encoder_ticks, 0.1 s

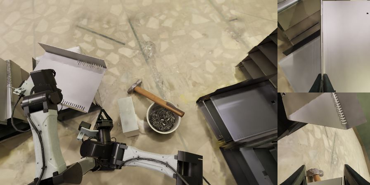R joints 79 96 72 -5 61 -33, 225 167 257, 94 26 -24, 34 -43 84, 45. L joints 16 83 95 -69 -36 -47, 291 416 315, 26 69 -68, 95 -30 6, 2. Camera 67 -17 881, 40 1 -92, -1 -100 -1
2950,3144,2862,1990,2739,1670,45,2230,2995,3132,1263,1635,1514,2

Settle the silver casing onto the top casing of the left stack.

2950,3144,2862,1990,2739,1670,44,2230,3001,3129,1233,1642,1536,0
